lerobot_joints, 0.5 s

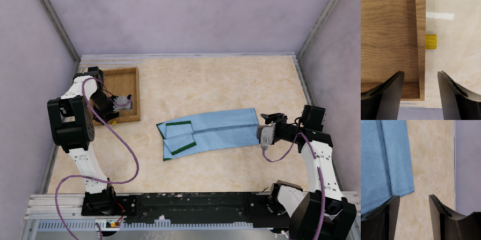R joints -18 55 35 -35 -56 -108, 270 -263 157, 56 69 -47, 66 -2 75, 39. L joints 8 113 84 -61 7 91, 361 367 48, 0 -14 -99, -99 -11 1, 45. Camera -181 21 949, 50 2 -86, 0 -100 -2
{"right_j1.pos": -17.8, "right_j2.pos": 54.6, "right_j3.pos": 35.1, "right_j4.pos": -34.6, "right_j5.pos": -55.7, "right_j6.pos": -107.9, "right_grip.pos": 45, "left_j1.pos": 7.7, "left_j2.pos": 113.4, "left_j3.pos": 83.9, "left_j4.pos": -61.1, "left_j5.pos": 7.5, "left_j6.pos": 91.4, "left_grip.pos": 52}

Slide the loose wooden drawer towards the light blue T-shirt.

{"right_j1.pos": -17.8, "right_j2.pos": 54.6, "right_j3.pos": 35.1, "right_j4.pos": -34.6, "right_j5.pos": -55.7, "right_j6.pos": -107.9, "right_grip.pos": 46, "left_j1.pos": 7.6, "left_j2.pos": 114.0, "left_j3.pos": 81.4, "left_j4.pos": -58.0, "left_j5.pos": 7.4, "left_j6.pos": 91.2, "left_grip.pos": 46}
